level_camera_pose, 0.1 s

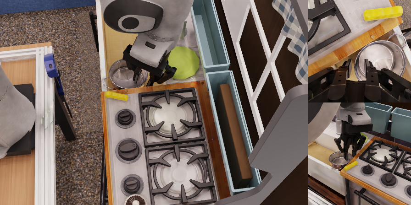R -26 829 520, -22 97 -9, -90 -16 41, 25. Camera 803, 0 88 48, 100 0 0
R493707380478597491410484541025

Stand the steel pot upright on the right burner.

R493707380478597491410484541000
